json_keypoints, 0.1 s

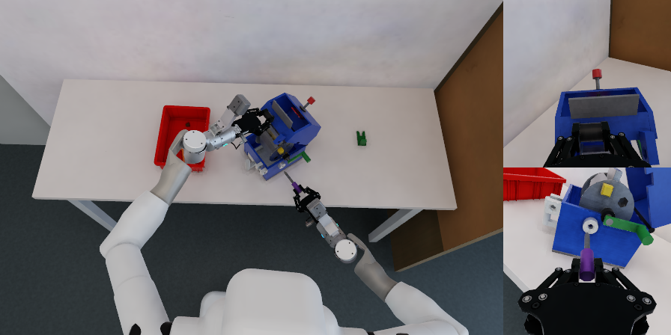R 474 -104 82, 82 53 -20, 57 -76 30, 16. L 638 13 273, 58 -77 -26, -80 -60 0, 26. Camera 30 42 1267, 40 1 -92, 5 -100 1
{"right": {"points": [375.2, -168.4, 106.3, 463.5, -90.7, 76.7, 483.9, -117.9, 87.6]}, "left": {"points": [568.9, 105.3, 303.9, 620.0, -1.2, 272.7, 656.9, 26.4, 272.8]}}

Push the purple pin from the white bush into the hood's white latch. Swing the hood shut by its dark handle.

{"right": {"points": [370.5, -163.8, 108.3, 460.2, -87.9, 82.5, 472.1, -103.8, 84.7]}, "left": {"points": [542.7, 139.5, 266.1, 604.2, 40.6, 235.3, 620.2, 52.6, 235.3]}}
